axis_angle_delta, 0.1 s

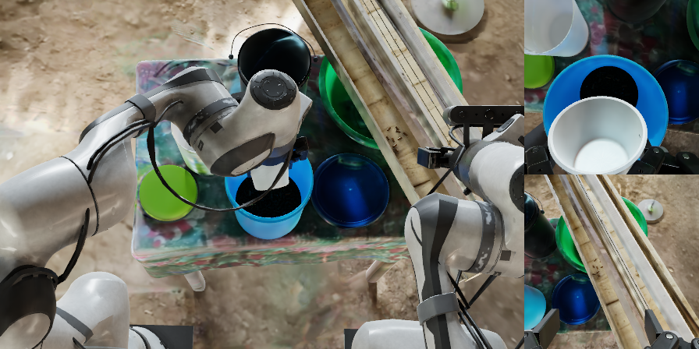R 346 -332 392, 48 1 -88, 2 -100 -1, 88. L 356 -7 268, 1 1 -100, 22 -98 0, 77. Camera -75 -2 1471, 33 1 -94, 2 -100 0

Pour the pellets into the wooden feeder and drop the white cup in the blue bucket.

left position: 0.2 -0.2 -5.8; rotation: -0.44 0.66 -0.61 0.6; gripper: 3.7
